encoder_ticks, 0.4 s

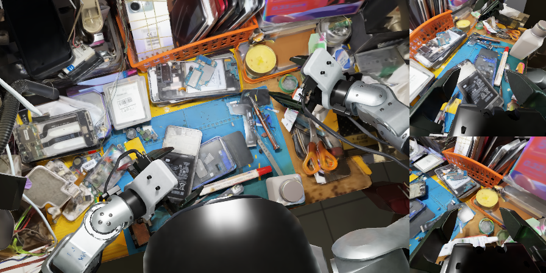R joints -32 -73 46 6 61 -5 27, 313 -187 64, 61 59 -52, 68 -73 -2, 76. L joints -4 65 -19 -49 -41 33 -17, 181 40 84, 34 -78 -53, -91 -41 1, 81. Camera 116 18 707, 18 -4 -98, -23 -97 0
1689,1217,2566,2119,2742,1988,2359,76,2004,2784,1832,1490,1577,2428,1860,81

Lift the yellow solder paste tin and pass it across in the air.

1642,1302,2519,2150,2716,2104,2283,76,2004,2784,1832,1490,1577,2428,1860,82
